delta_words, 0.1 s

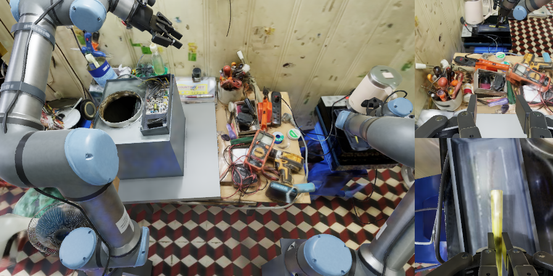R 726 980 689, 2 94 34, 100 0 -7, 10. L -105 492 722, 77 64 4, 5 0 -100, 45. Camera 999, -1 84 55, 100 1 0

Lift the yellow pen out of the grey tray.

R right 1 up 16 away 1 close 10 L right 0 tipaway 0 open 1
